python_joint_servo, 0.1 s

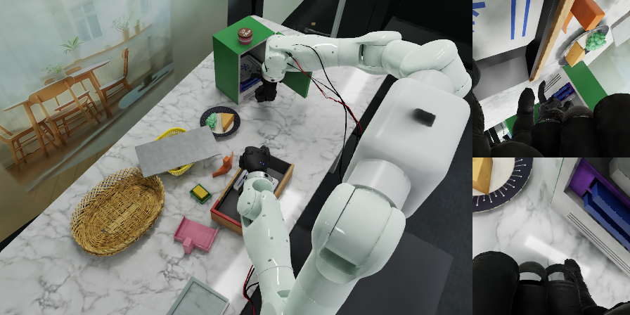R joints -45 -43 31 -71 146 7 -72, 543 -329 67, 86 -11 -49, 48 -12 87, 91, tips -40 -83 201, -26 -202 194, -9 -130 105, 7 -131 92, 23 -123 99. L joints 89 -60 -44 -103 103 -11 5, 344 -50 75, 24 -32 -92, 60 -69 40, 58, tips -44 111 208, -44 184 193, -21 130 100, -12 126 86, 11 123 92. Camera 24 545 1079, 32 -48 -82, -83 -55 0
right.servo_j([-0.790, -0.753, 0.550, -1.243, 2.552, 0.117, -1.263])
right.gripper.move(0.091)
right.move_thumb(-0.040, -0.083, 0.201)
right.move_index(-0.026, -0.202, 0.194)
right.move_middle(-0.009, -0.130, 0.105)
right.move_ring(0.007, -0.131, 0.092)
right.move_little(0.023, -0.123, 0.099)
left.servo_j([1.546, -1.046, -0.762, -1.796, 1.806, -0.188, 0.096])
left.gripper.move(0.058)
left.move_thumb(-0.044, 0.111, 0.208)
left.move_index(-0.044, 0.184, 0.193)
left.move_middle(-0.021, 0.130, 0.100)
left.move_ring(-0.012, 0.126, 0.086)
left.move_little(0.011, 0.123, 0.092)

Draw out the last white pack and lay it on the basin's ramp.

right.servo_j([-0.816, -0.725, 0.548, -1.298, 2.561, 0.093, -1.268])
right.gripper.move(0.092)
right.move_index(-0.026, -0.201, 0.194)
left.servo_j([1.555, -1.027, -0.770, -1.804, 1.800, -0.191, 0.097])
left.gripper.move(0.059)
left.move_index(-0.043, 0.183, 0.193)
